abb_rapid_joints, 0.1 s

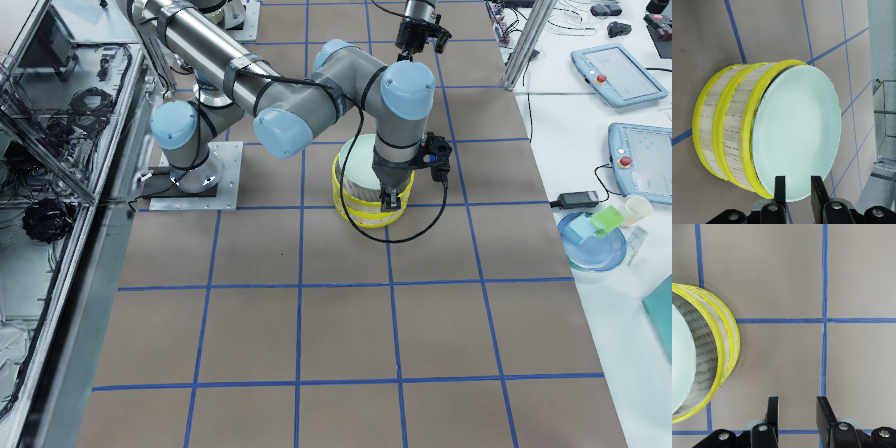R joints 48 -80 85 -96 -89 -42, 511 -654 295, 0 1 -100, 0 -100 -1, 30. L joints -116 -135 -58 -69 40 -10, 571 -288 241, -28 -73 -63, -20 -59 78, 20. Camera 403 -1102 1009, 0 48 -87, 100 -2 -1
T_ROB_R: MoveAbsJ [47.7,-80.3,85.4,-96.3,-89.2,-42.3], vmax, fine, tool0;
T_ROB_R: g_MoveTo 29.9;
T_ROB_L: MoveAbsJ [-116.2,-135.3,-57.6,-69.4,39.5,-10.0], vmax, fine, tool0;
T_ROB_L: g_MoveTo 19.9;

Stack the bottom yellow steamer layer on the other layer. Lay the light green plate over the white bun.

T_ROB_R: g_MoveTo 29.4;
T_ROB_L: MoveAbsJ [-115.3,-133.6,-55.9,-73.6,39.4,-8.6], vmax, fine, tool0;
T_ROB_L: g_MoveTo 20.1;
